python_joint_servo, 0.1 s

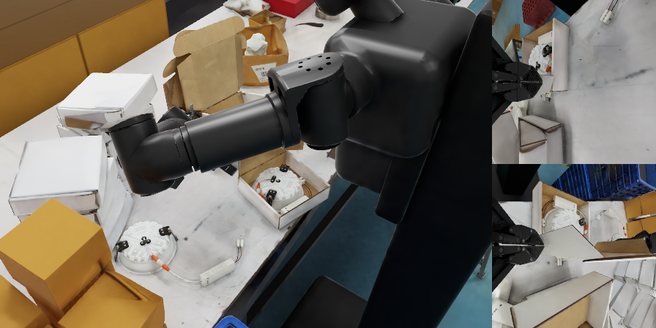R joints -34 -87 85 -120 -33 -4 19, 248 -195 128, 19 68 -71, 97 -26 0, 0. L joints -81 53 -113 -115 -146 -21 34, 317 69 131, -14 -55 -82, 97 -26 1, 0. Camera -258 772 1040, 43 -57 -70, -80 -60 0
right.servo_j([-0.595, -1.521, 1.480, -2.089, -0.569, -0.066, 0.327])
right.gripper.move(0.000)
left.servo_j([-1.415, 0.928, -1.966, -1.999, -2.551, -0.371, 0.597])
left.gripper.move(0.000)

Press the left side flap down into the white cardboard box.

right.servo_j([-0.591, -1.473, 1.485, -2.147, -0.562, 0.019, 0.275])
left.servo_j([-1.392, 0.891, -1.968, -2.051, -2.526, -0.434, 0.531])
